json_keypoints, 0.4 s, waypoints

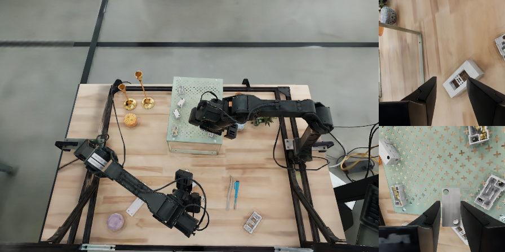R 56 -41 206, 17 40 -90, -18 -89 -42, 20. L -151 19 115, 56 -40 -73, -76 11 -64, 31. Camera -310 10 1022, 42 1 -91, 1 -100 -1
{"right": {"points": [35.6, -88.1, 314.5, 59.4, -22.9, 214.6, 52.1, -58.3, 197.8]}, "left": {"points": [-218.0, 67.0, 202.4, -170.5, 21.9, 98.7, -131.9, 16.2, 131.4]}}

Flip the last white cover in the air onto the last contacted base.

{"right": {"points": [43.6, -93.2, 305.7, 85.4, -49.6, 201.5, 83.7, -68.4, 195.0]}, "left": {"points": [-212.9, 41.0, 188.5, -188.8, 2.7, 74.5, -143.1, 3.7, 94.9]}}
